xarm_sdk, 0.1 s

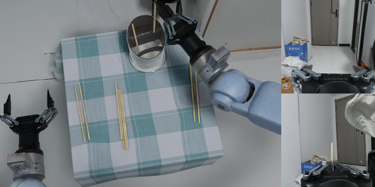R 686 -78 314, 88 46 7, 46 -89 -3, 4. L 537 299 199, 99 -1 -17, -1 -100 0, 103. Camera 178 47 1129, 31 -5 -95, -16 -99 0
right.set_servo_cartesian([686.3, -78.3, 314.0, -24.6, -85.7, -127.8])
right.set_gripper_position(29)
left.set_servo_cartesian([537.0, 299.4, 199.0, -179.7, -80.1, -0.8])
left.set_gripper_position(847)

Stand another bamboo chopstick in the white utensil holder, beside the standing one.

right.set_servo_cartesian([684.8, -76.5, 303.0, -23.7, -85.6, -128.5])
right.set_gripper_position(0)
left.set_servo_cartesian([536.9, 299.1, 198.9, -179.6, -80.1, -0.9])
left.set_gripper_position(850)
